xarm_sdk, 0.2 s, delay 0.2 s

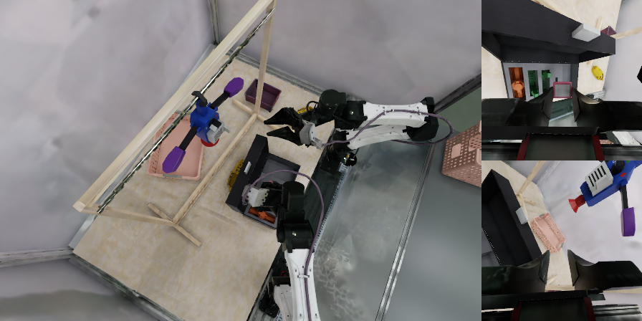R 277 -138 287, 67 73 -10, 51 -35 79, 41. L 186 18 185, 62 -38 -68, 7 -84 54, 40. Camera 206 209 1007, 14 -27 -95, -89 -46 0
right.set_servo_cartesian([277.3, -137.6, 286.9, 97.6, -37.5, 132.9])
right.set_gripper_position(397)
left.set_servo_cartesian([186.5, 18.4, 185.5, 141.9, -29.8, 26.0])
left.set_gripper_position(382)

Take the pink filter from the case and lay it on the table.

right.set_servo_cartesian([185.9, -64.8, 291.5, 86.9, -8.8, 159.0])
right.set_gripper_position(385)
left.set_servo_cartesian([189.2, 11.3, 284.2, 104.2, -6.6, 31.9])
left.set_gripper_position(0)
